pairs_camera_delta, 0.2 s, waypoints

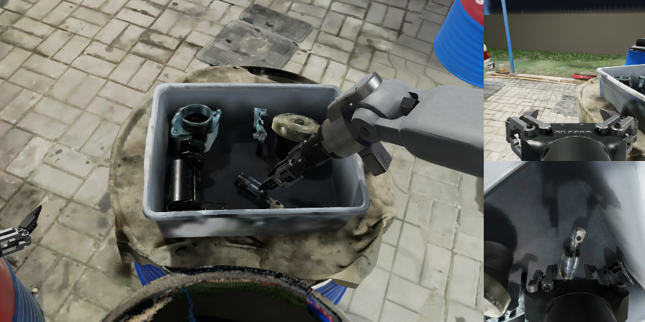R 52 40 950, -59 41 69, -45 54 -71, 45. L -382 62 795, 22 -59 78, 97 22 -11, 102. Camera 848, 5 -58 -81

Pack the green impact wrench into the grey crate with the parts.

R: position x=-17 y=+13 z=+20 rotation rx=-0.2 ry=-0.1 rz=-0.1 grip=-1
